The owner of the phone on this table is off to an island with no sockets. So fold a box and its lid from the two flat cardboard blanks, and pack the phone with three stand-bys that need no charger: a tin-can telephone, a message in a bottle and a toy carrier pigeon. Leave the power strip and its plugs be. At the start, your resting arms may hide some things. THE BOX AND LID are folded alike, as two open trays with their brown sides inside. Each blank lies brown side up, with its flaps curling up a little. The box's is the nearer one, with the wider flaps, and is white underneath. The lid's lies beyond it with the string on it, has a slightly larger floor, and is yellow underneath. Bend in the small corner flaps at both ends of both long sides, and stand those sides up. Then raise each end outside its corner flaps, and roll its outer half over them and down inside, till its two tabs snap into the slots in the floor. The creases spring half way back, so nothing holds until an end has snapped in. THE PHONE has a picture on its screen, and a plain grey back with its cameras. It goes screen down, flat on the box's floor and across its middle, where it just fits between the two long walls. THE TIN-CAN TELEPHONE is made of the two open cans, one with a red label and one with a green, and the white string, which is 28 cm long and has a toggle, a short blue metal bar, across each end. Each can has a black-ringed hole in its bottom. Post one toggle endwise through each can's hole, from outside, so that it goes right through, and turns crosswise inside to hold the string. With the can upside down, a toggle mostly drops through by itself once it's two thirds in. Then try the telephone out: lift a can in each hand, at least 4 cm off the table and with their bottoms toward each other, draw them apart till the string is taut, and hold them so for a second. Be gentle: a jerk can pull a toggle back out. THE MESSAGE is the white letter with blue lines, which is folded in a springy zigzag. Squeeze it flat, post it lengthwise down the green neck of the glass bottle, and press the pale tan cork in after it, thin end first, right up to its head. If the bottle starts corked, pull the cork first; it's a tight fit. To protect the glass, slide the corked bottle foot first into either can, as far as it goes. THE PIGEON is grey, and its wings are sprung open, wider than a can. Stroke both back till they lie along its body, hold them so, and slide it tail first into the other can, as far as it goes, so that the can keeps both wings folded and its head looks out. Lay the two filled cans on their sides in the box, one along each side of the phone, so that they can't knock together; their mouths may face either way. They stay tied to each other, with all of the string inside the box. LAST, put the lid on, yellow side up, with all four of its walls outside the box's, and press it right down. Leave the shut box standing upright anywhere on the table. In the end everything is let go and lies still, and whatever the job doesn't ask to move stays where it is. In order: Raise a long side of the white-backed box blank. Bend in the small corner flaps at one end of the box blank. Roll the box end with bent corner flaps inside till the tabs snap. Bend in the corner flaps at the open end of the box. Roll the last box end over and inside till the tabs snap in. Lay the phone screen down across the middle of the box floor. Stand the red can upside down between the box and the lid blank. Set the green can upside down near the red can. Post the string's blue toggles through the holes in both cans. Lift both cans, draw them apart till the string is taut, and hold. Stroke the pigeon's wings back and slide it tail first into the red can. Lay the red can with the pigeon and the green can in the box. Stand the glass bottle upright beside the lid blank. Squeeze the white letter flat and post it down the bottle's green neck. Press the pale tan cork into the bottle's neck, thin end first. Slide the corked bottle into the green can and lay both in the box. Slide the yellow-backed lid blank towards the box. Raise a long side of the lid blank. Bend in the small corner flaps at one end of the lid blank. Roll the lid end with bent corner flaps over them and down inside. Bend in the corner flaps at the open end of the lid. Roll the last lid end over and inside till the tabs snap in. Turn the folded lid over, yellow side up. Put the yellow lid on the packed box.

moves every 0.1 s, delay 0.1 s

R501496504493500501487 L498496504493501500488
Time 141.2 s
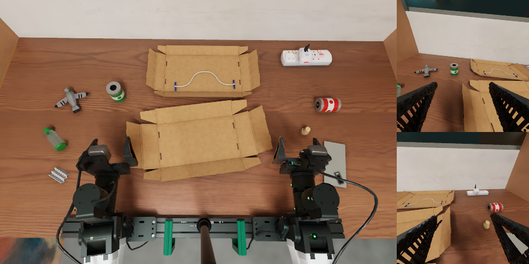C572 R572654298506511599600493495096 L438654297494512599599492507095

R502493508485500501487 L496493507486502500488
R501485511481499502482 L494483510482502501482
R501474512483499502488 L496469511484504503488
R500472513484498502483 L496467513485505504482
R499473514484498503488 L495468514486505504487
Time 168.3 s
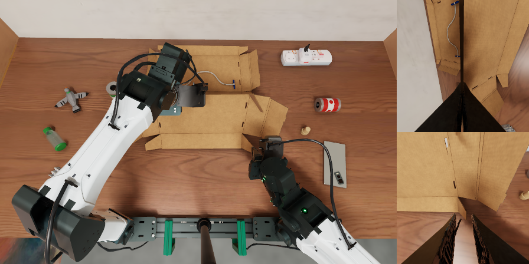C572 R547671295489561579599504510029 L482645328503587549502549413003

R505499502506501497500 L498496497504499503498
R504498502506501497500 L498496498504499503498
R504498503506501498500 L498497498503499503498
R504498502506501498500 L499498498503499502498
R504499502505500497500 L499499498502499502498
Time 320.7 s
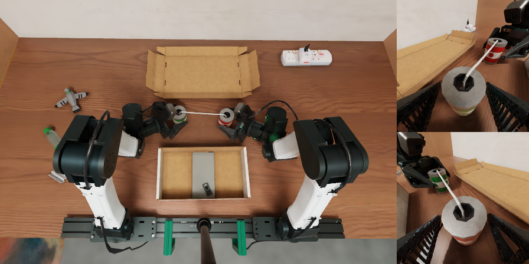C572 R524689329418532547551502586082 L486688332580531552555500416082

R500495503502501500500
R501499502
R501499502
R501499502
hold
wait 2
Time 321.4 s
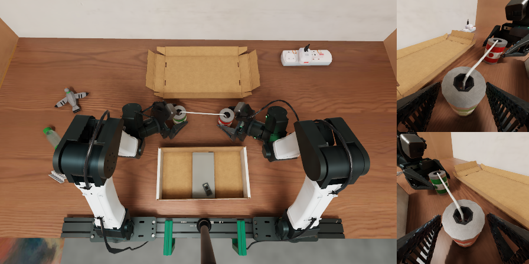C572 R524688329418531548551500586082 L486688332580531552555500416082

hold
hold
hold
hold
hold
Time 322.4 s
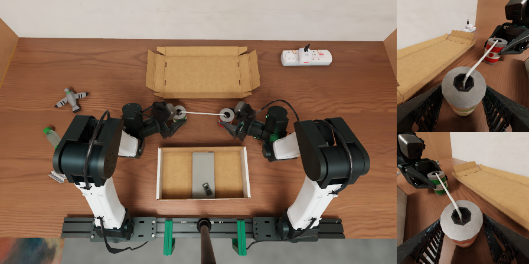C572 R524688330418531549551500586053 L486688332580531552555500416052

R499501499499499500488 L500500500500500500489
R499501499499499500488 L500500500499500500489
R499501499499499500488 L500500500499500500489
hold
hold
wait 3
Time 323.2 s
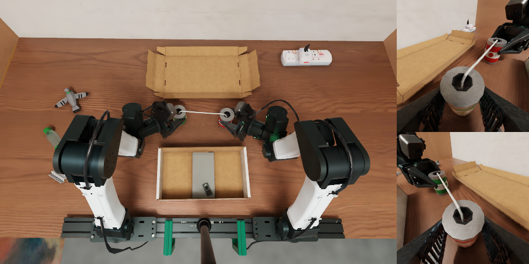C572 R524687330418531549551500586053 L486688332580531552555500416052

hold
hold
hold
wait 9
R504485499499500495490 L496484497500501504490
R507470497499499491490 L493468495499502508490
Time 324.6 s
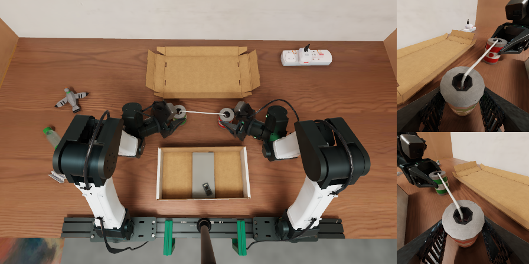C572 R524687329418533547550503586053 L486688332579534550554498416052

R510467498502497485490 L490466496501503515490
R512468507509496480490 L487467505508505519490
R514470516514496476490 L485470512512506523490
R516472519516495475490 L484475514513507524490
R516476519515495474490 L484478514513507525490
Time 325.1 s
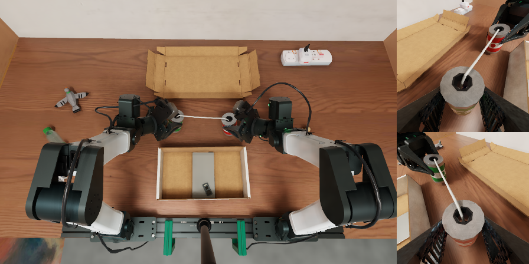C572 R527683322426558534545506589053 L482683324571559538550496413052

R515479518514494473490 L485480514512507525490
R515480517513494473490 L485481512510507526490
R514480517513494472490 L486481512509508526490
R513481516512494472490 L488481512509508526490
R514481516511494472490 L488482513509508525490
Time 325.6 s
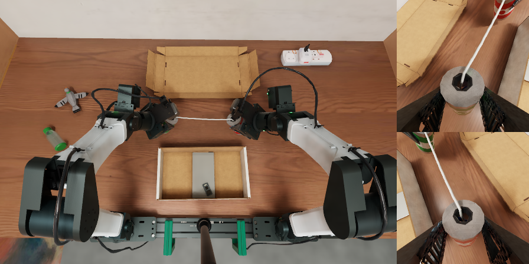C572 R532682322443577527538496592053 L476682322554579531542506410052

R514482516510494473490 L488484512507508525490
R514482516509494473490 L488484512506507525490
R513484516508494472490 L489486513506507526490
R512487515507495472490 L490488513505507526490
R512491515506495472490 L490492513504506526490
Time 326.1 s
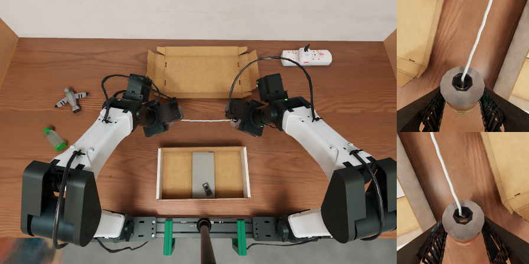C572 R536678321471593522523485596053 L471679320526594524527517405052

R513495514505496472490 L490495513503505526490
R512496514504496471490 L490500512501505526490
R511495514505496471490 L490501512500505527490
R510494515505496471490 L491500513501505527490
R511494514505496471490 L492499513501505527490
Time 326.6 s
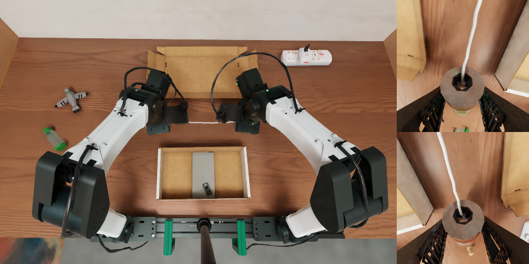C572 R538679320498599516511484598053 L469678319500598519514518403052

R511493515505496471490 L492498513501504526490
R510493515505496472490 L491499513501504526490
R508492516506497479490 L493499514503503519490
R507491516508499487490 L496498514505501511490
R506490515508501493490 L497496513505500506490
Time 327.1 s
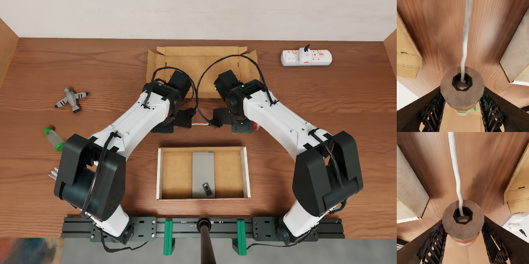C572 R540680320526596514498486599053 L467679320472595516501517401052

R504491514507501495490 L500497512504499503490
R502491513507501496490 L502497511504500502490
R502492512506501497490 L502498510503500502490
R501492511506501497490 L502499510503500502490
R501492511506501497490 L503499510503500501490
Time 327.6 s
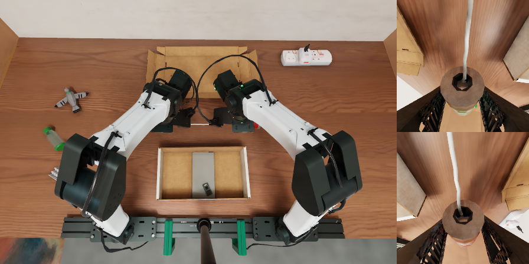C572 R541679321528595515498485599053 L466679320470594517501518402052

R501492511506501497490 L503499510503500501490
R501493511506501497490 L503499510503500501490
R501493511506501497490 L503499510503499501490
R500494510505500497490 L503499510503499501490
R500494509504500498490 L503499510503500501490
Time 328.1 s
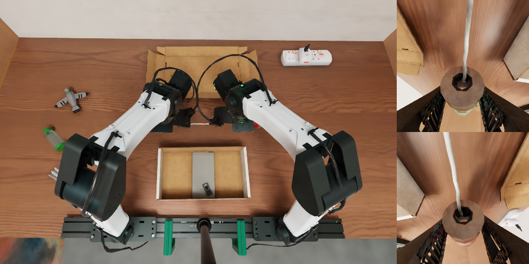C572 R541679322529594516499484599053 L466679320470594517501518402052

R499495508504500498490 L503500509503500501490
R500496507504500498490 L503500509
R500496507504500498490 L503500509
R500496507503500498490 L503500509
R500497506503500498490 L503500509
R500496507504500498490 L503500509
R500497507504500498490 L502500507
R500497506503500498490 L502500505
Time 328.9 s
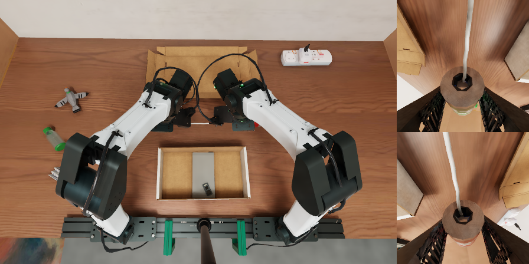C572 R541678322529594517499483598053 L466679321469594517501518402052

R500497505503500498490 L501499504
R500497506503500498490 L502499504
R499497506503500499490 L502500504
R499497506503500499490 L501500503
R502497507503500498490 L498500503
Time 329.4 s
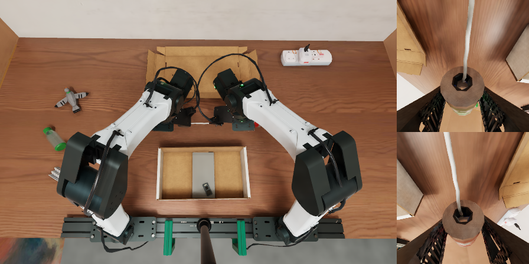C572 R541678322529594517499483598053 L466678321469593518500519402052

R505497507503501498490 L495500503501498500490
R507497507503501499490 L494500503
R508497507503500499490 L493500503
R509497506503500498490 L492500503
R511497505503500498490 L491500502
R512497505503500498490 L489500502
R512497504503500498490 L488500501
R511497503503500498490 L489501500
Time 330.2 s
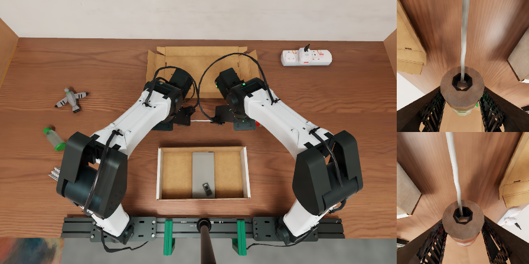C572 R543679323529594517499483599053 L465678322469593518501520402052

R509496503503499498490 L490501499
R508495503503499498490 L491501498
R507495503503500498490 L491501498
R507495503503500499490 L492501498
R507495503503500499490 L492501498
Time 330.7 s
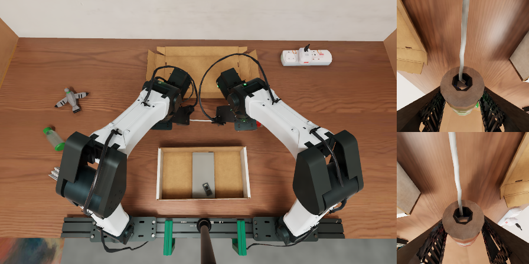C572 R543679323529594516499483599053 L465678323469593519501520402052

R507495503503500499490 L492501497
R507495503503500499490 L492501497
R506495503503500499490 L492501497
R506495503503500499490 L492501497
R505495502503500499490 L492501497
R505495502503500499490 L493499498
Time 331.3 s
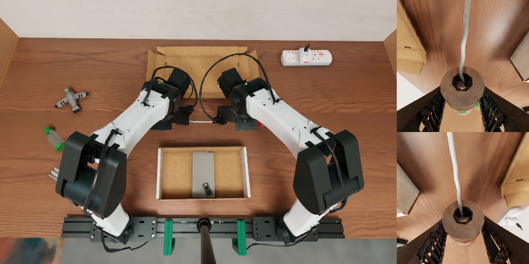C572 R544679323529594516499483599053 L464679322469593518501519402052

R504494502503500499490 L496497499
R504494503503500499490 L498496500
R504494503504500499490 L499496500
R504494503504500499490 L499496500
R504494503503500499490 L499496500
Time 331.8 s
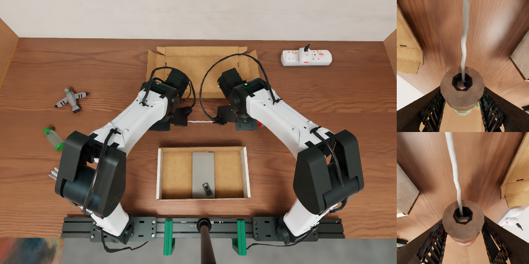C572 R544680323529594516499483599053 L463680322468593517501518402052

R504493502503500499490 L499496500
R504493503503500499490 L499496500
R504493503503500499490 L499496500
R504493503503500499490 L499497501
R504493503503500499490
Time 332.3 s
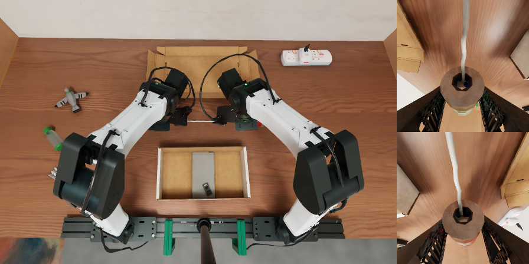C572 R544680323529594516499483599053 L463679322469593518502519402052

R504493503503500499490
R504493502503500499490
R504495502
R503498501
R504501501
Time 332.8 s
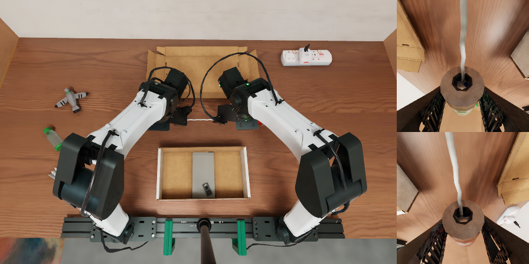C572 R544678323529594518499481598053 L463679322469593518502520402052

R504501500
R504501500
R504501500
R504501500
R503501500
R504501500
R504501500
R504501500
R504501500
R504501500
R504501500
R503500500
R503500500
R503499500
R503499500
R503499500
R498506500497500498490 L505507500496500500490
R493513500493500498490 L510514499493500500490
R491521501491500499490 L512521501490500500490
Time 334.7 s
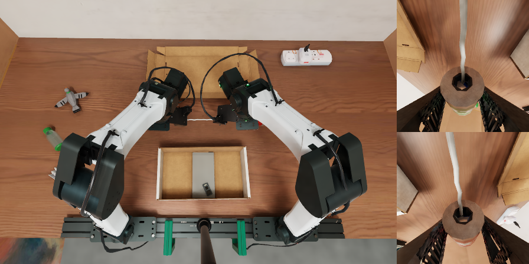C572 R544678323530594517498482598053 L463679322469593517502519402052

R489527502490500499490 L512528499488500499490
R489526501490500500490 L512528498489500498490
R488517502493500502490 L512520498492500497490
R488514502494500503490 L511516499493500497490
R488514501494500504490 L510516499493500497490
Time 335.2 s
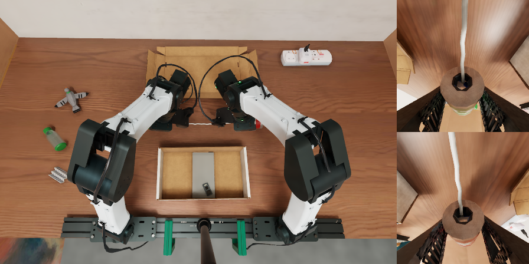C572 R544685323534594509498491600053 L464685322467594508501509400052

R488517501493500504490 L510518499493500498490
R488518499492500504490 L509519498492500498490
R488517500492500504490 L508518498492500498490
R488517500493500504490 L509518498493500497490
R488516500493500504490 L508516498493501497490
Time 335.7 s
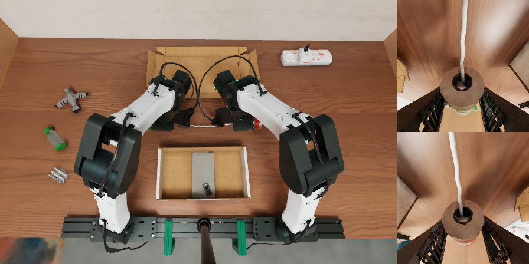C572 R544688323534594505498495600053 L465688322467594504502505400052

R488513499494500504490 L508514498494501497490
R488510500495500504490 L508511499495501498490
R488508500496500505490 L508510499496500498490
R488509500496500504490 L508510498496500498490
R489509499496500504490 L508510498496500498490
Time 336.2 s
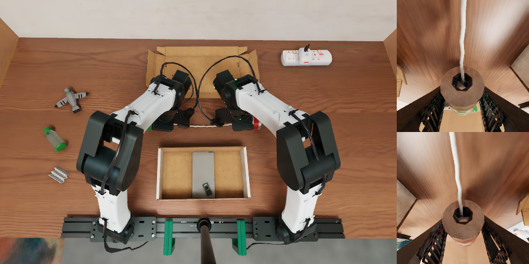C572 R544689323534594503499497600053 L465690322467595502502503400052

R489509499496500504490 L508510498496500498490
R489509499496500504490 L508510498496500498490
R489509499496500504490 L508510498496500498490
R489509499496500504490 L508510498496500498490
R490508499497499504490 L507508497496500498490
R492505499498499503490 L506504498
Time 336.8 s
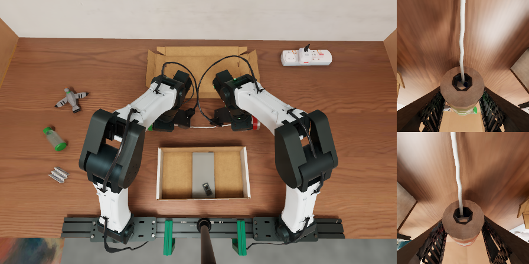C572 R543691323533595501499500600053 L465692322468595499502500400052

R494502500 L505501499
R496501500 L504501500
R496501501 L503501499
R496501501 L503501499
R497501501 L503501499
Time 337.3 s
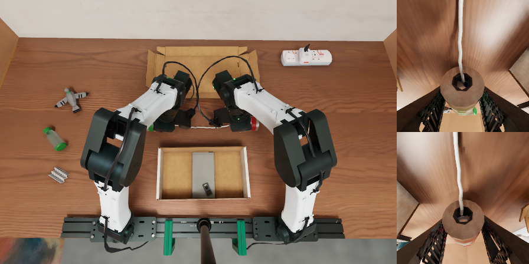C572 R542691323531595500498501600053 L466692322469595499502499400052

R497501501 L503501499
R497501501 L503501499
R497501501 L502501499
R497501501
R497501501
R498500501
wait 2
R500503500 L500503500
R500506500 L500506500
R500509499 L500508500
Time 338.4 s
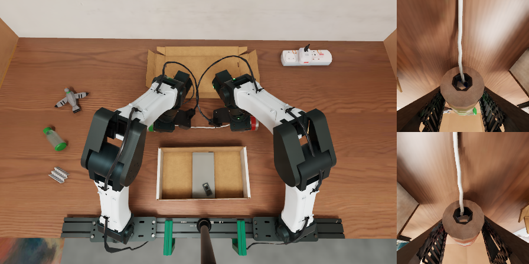C572 R542691323531595500498501600053 L466692322469595498502499400052

R500511498 L500510500
R501512497 L500511499
R502512495 L499512498
R503510494 L498509496
R504508493 L498507494
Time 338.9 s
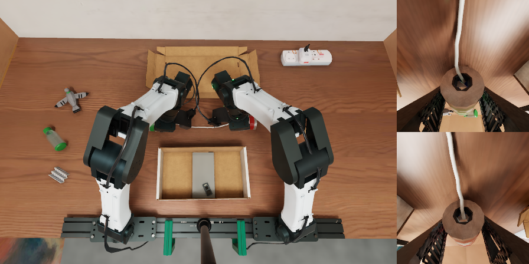C572 R541694325530595501498499600053 L466695323469595499502500400052

R504507492497500499490 L498506494
R503507492497500499490 L497506494
R503507492 L497506494
R503507492 L498506494
R503506492 L498506494
R504506492 L497506494
R504506492 L497506494
R504506492 L498506494
R503506492 L498506494
R503506492 L498506494
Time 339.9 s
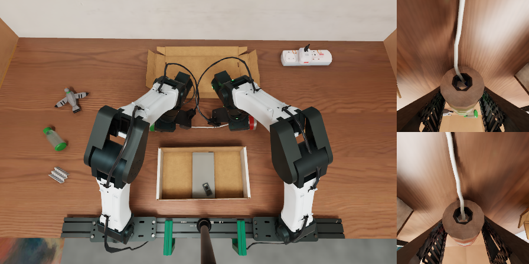C572 R541695324530595501498500600053 L466695323469595499502500400052

R503504494 L497506494
R503504495 L497506494
R503504494 L498504494
R502504494 L498504495
R502504494 L498504495
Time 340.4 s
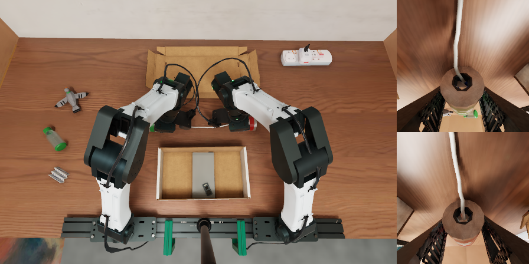C572 R541695324531595500498500600053 L466696323469595499502499400052

R503504495 L498504495
R503504495 L498504496
R503504495 L498504496
R502504495 L498503496
R502504495 L498503496
R502503495 L498503496
R502503496 L498503496
R502503496 L498503496
R502503496 L499503496
R501503496499500499533 L499503496499500501534
R501502496499500499533 L498503496499500501534
R502502497499500499520 L499502497500500500520
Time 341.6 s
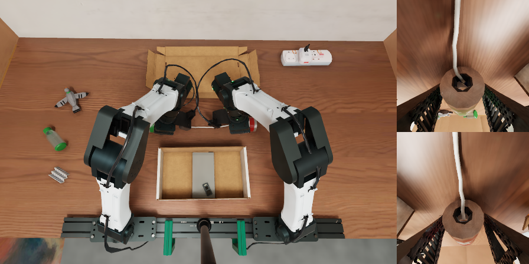C572 R542695324531595500498501600084 L466696322468595498502498400084

R502502497
R502502497
R502502497 L501498501
R502502497 L501498501
R502502497 L501498501
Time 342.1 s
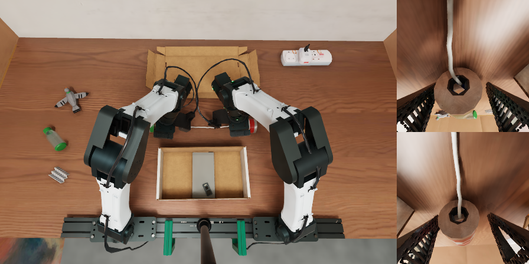C572 R542695324531595500498501600085 L465697321468595498502498400085

R501502497 L501498501
R501502498 L501498501
L501498501
L500498501
L500498501
L500498501
L500498501
L500498501
L500498500
L501498500
L501498501
L501497501
L501497501
L501497501
L501497501
L501498501
L501497501
L501498501
L501498501
L501497501
L501498501
L501498501
L501497501
R503476500501501500500 L496475501
R507453499 L491452501
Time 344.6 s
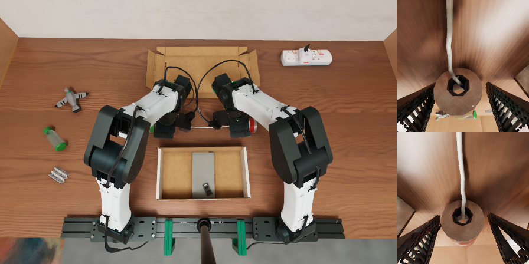C572 R542696322532595497498503600085 L465697320468595496502497400085

R505447504505507501500 L486442508505496498500
R498446516513512504500 L484440522512492495500
R498454517515515504500 L480450521512490495500
R500463512514519503500 L476458518510487495500
R501467511514522503500 L474461517511484494500
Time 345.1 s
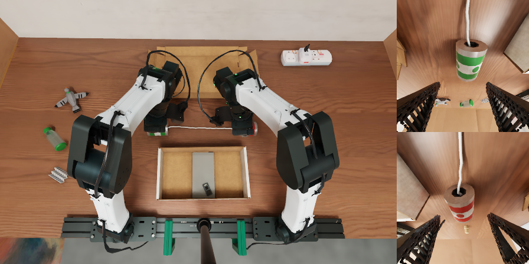C572 R543685320533594495507503600085 L459681322470595498509501400085

R501469511513520503500 L479466517511485495500
R500468511514521503500 L478463517512484494500
R500468511514522503500 L477462517512483494500
R499470511514519503500 L479466515511485494500
R499469511515521503500 L475466516512483494500
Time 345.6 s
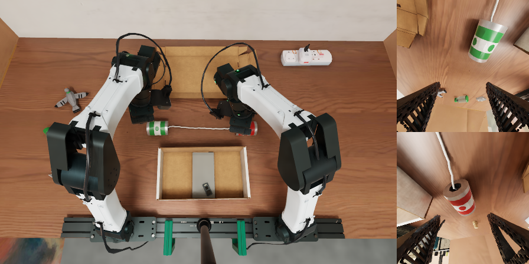C572 R543681320533594495532494595085 L448670327475597502531510405085

R499468510515524503500 L473466516513481494500
R499467510516527503500 L468468518514478493500
R498467510517528503500 L465469518515476493500
R499469509517528503500 L466474518515476493500
R498470509517529503500 L466477518515476493500
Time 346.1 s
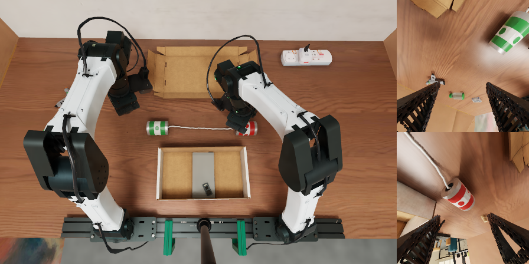C572 R543677321532594495557484581085 L435664332480598507556517419085

R498471509517529503500 L466480520516477493500
R498472509517529503500 L466482521516476493500
R499474509517529503500 L466484520516476492500
R499474509518529503500 L466486521516476492500
R498475508518529503500 L465488520515476492500
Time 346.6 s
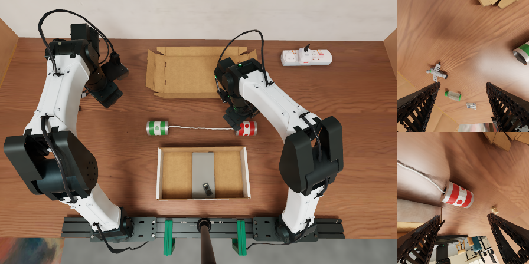C572 R543676321532595496578476558085 L423662338483597517576524440085

R498475508518529503500 L465489520514476493500
R499477508517529503500 L464491521513476492500
R499478508517529503500 L464496521512476492500
R498478508517529503500 L463500520512476492500
R498478508517529503500 L463501519512476492500
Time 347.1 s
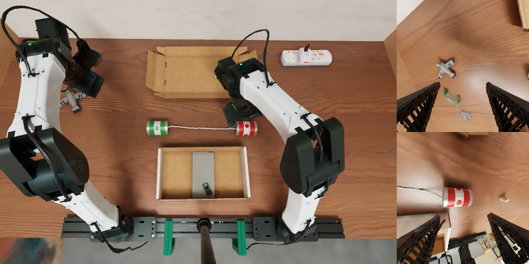C572 R543675321532595497592470525085 L409659344484594529592525470085

R498478508517529503500 L462501520512476492500
R497478508518529503500 L462502520512476492500
R497478508518529503500 L461505520512476492505
R497478507517529503500 L461507519512476491505
R497479506517529502500 L461509518512476491500
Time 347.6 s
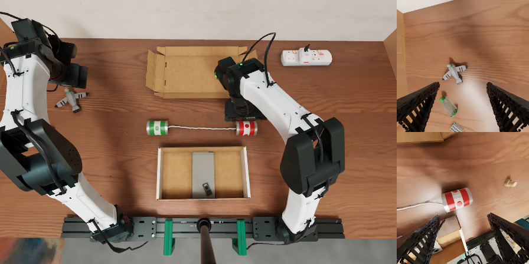C572 R543674321532595497594468486085 L393662352481590538598519505089

R497479507517528503500 L460510518512475492500
R496479507517528503500 L460511518512475492500
R497479506517528503500 L460512518512475492500
R497480506517528503500 L463520515511478492500
R496481506517528503500 L466528513510480493500
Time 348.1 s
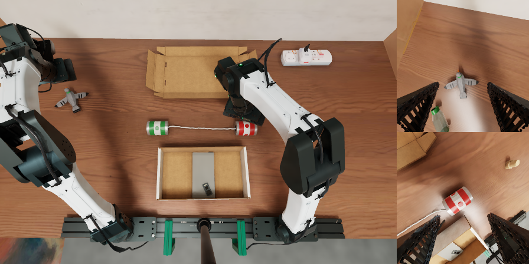C572 R543674321531595498583471452085 L378667358475586545593508536089

R497481506515521502500 L478522508507486494500
R497483505514521502500 L488532501502491495500
R498483505515522502500 L494540498500495496500
R498484505515525502500 L496552496498497497500
R499485504515526502500 L497559494496498497500
